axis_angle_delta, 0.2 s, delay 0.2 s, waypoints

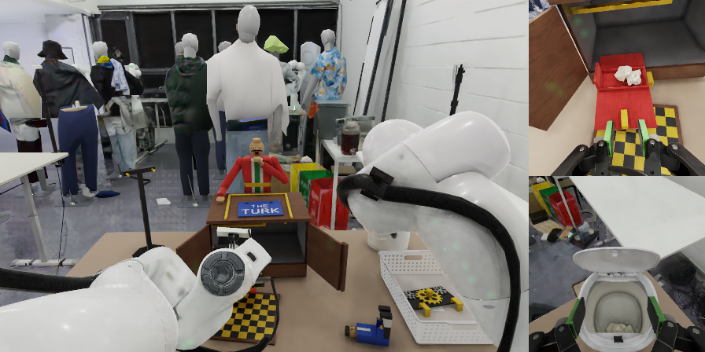R 726 -442 177, 71 -41 -57, -50 -87 0, 83. L 398 53 92, 77 2 -64, 3 -100 0, 33. Camera -309 -22 623, 94 0 -33, 0 -100 -1

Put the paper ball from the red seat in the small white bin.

right position: -0.1 0.0 0.0; rotation: -0.08 0.85 0.52 0.4; gripper: 8.3
left position: -2.3 0.0 1.9; rotation: 0.47 0.77 0.44 0.2; gripper: 3.2
